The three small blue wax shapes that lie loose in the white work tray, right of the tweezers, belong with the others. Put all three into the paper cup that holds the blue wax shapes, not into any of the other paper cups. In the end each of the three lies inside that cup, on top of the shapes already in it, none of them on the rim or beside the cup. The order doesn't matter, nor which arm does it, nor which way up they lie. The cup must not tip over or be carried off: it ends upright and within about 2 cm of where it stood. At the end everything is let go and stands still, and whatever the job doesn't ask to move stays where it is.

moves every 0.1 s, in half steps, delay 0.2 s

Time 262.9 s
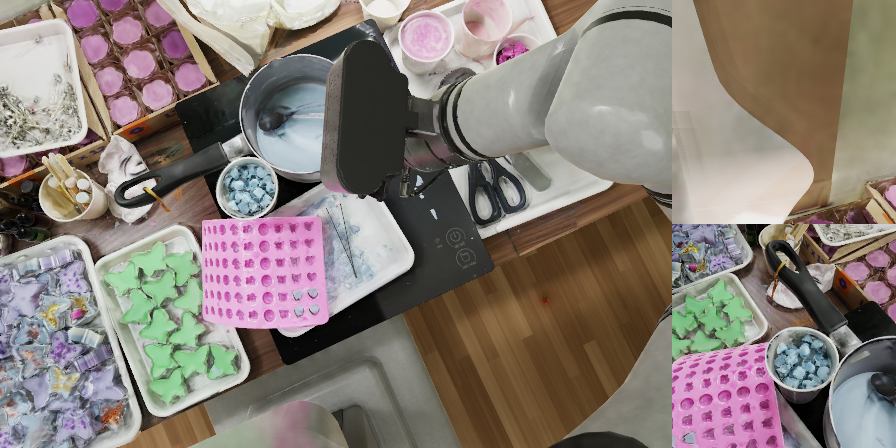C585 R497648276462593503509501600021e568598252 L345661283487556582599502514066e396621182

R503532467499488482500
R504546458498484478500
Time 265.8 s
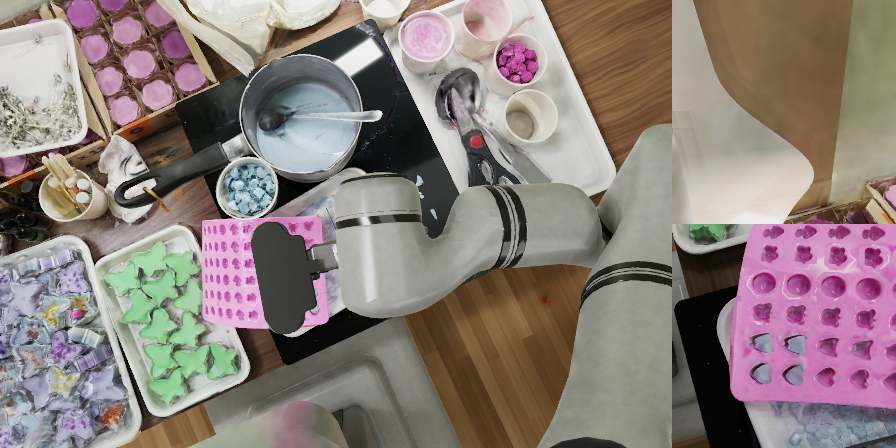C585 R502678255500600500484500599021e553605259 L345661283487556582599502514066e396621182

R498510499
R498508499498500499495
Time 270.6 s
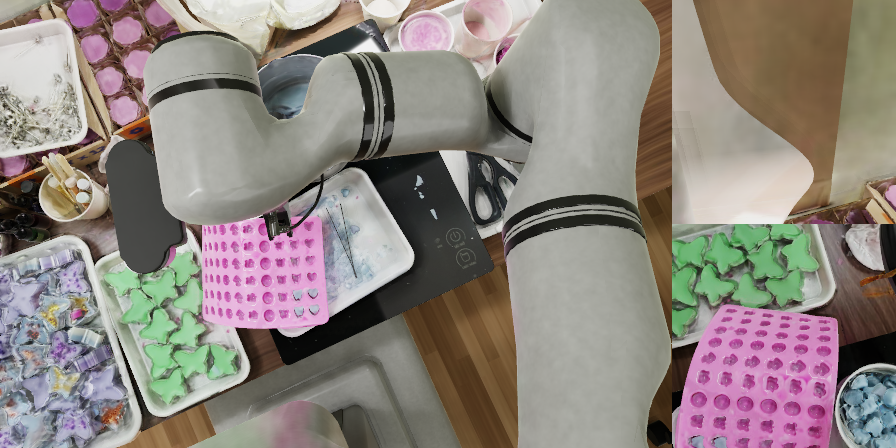C585 R480656267500600500483500599021e529588277 L345661283487556582599502514066e396621182

R548536490
R556542484
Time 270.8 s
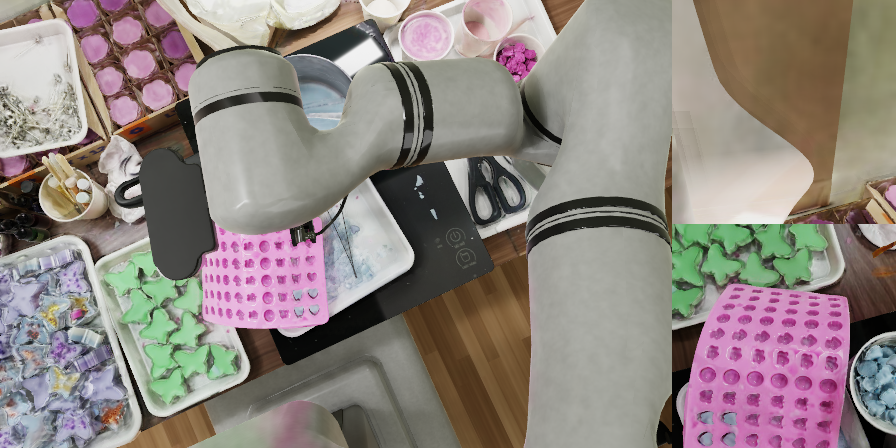C585 R485658266500600500484500599021e535589276 L345661283487556582599502514066e396621182

R538530492
R528528496
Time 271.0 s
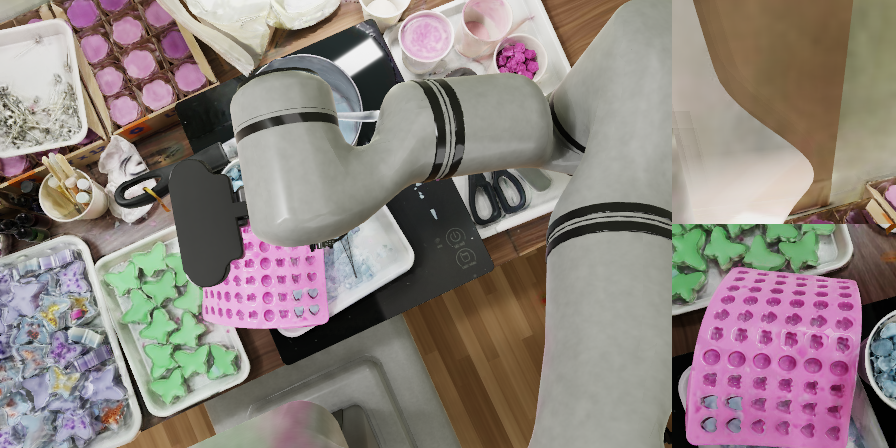C585 R491663264500600500483500599021e541591274 L345661283487556582599502514066e396621182

R523530497
R524528495
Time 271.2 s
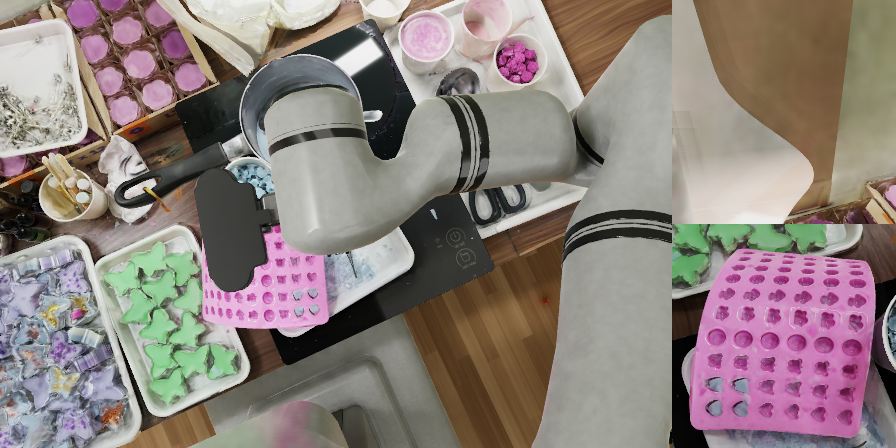C585 R493665264500600500484500599021e544592272 L345661283487556582599502514066e396621182

R519522497
R516518498
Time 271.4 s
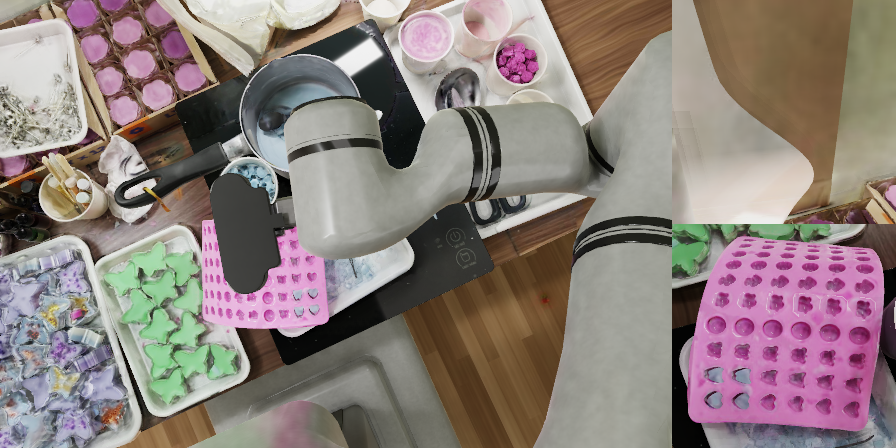C585 R496669263500600500484500599021e547594270 L345661283487556582599502514066e396621182

R512514496
R512512498
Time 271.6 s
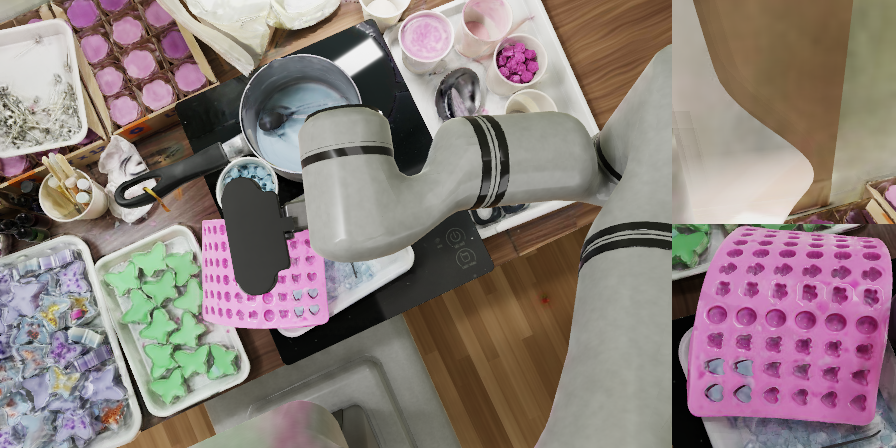C585 R497671263500600500484500599021e549594269 L345661283487556582599502514066e396621182

R511512500
R511512500
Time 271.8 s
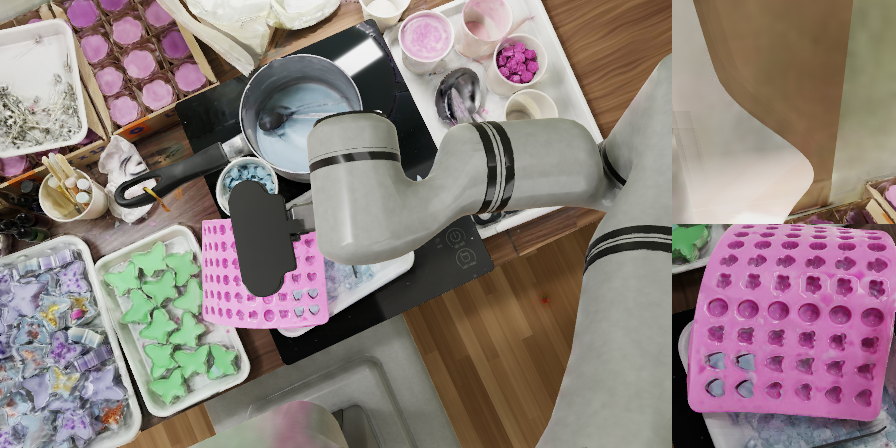C585 R498672263500600499484501599021e550595268 L345661283487556582599502514066e396621182

R510510498
R507506499
